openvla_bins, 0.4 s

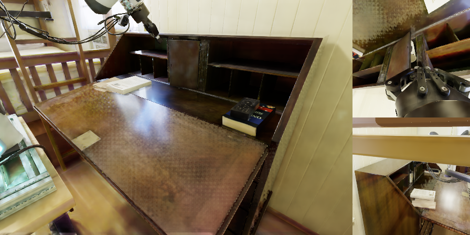R -80 -372 828, 56 60 57, -36 -45 82, 0. Camera 287, -1 -88 -47

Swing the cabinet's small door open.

145 131 134 130 131 122 0
